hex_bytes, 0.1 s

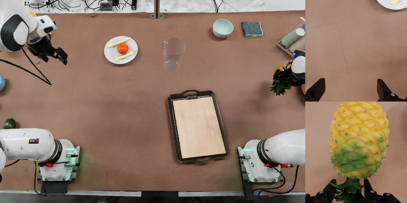R 659 871 423, -2 100 -4, 92 0 -40, 51. L -456 709 470, 0 100 0, 99 0 -17, 89. Camera 1026, -1 93 36, 100 2 0

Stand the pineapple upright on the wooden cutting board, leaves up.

76A7887D580F746809DBC800800800800800800017
